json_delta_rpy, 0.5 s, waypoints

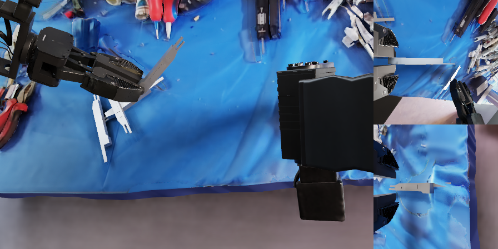R 489 -101 44, 50 3 -86, -6 100 0, 25. L 486 192 99, -3 -74 -67, -82 -36 44, 13. Camera 157 -195 708, 36 40 -84, 16 -92 -36

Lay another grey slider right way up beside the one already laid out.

{"right": {"position": {"x": 0.1, "y": 0.0, "z": 0.1}, "grip": 0.31}, "left": {"position": {"x": -19.9, "y": -15.8, "z": 39.4}, "rotation": {"roll": -13.6, "pitch": 21.3, "yaw": 15.7}, "grip": 0.00}}
